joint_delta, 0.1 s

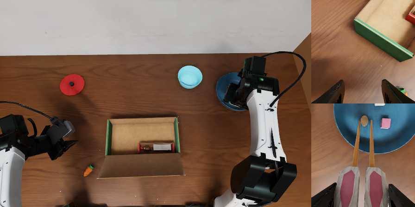R joints -12 107 100 -65 4 11, 408 -355 182, 28 -13 -95, -41 -91 1, 52. L joints 24 79 59 -61 40 75, 273 261 161, 38 -52 -76, -80 -59 1, 39. Camera 78 -32 896, 41 -2 -91, -2 -100 1

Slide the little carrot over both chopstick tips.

R499499500501496501495 L500500500500500500501
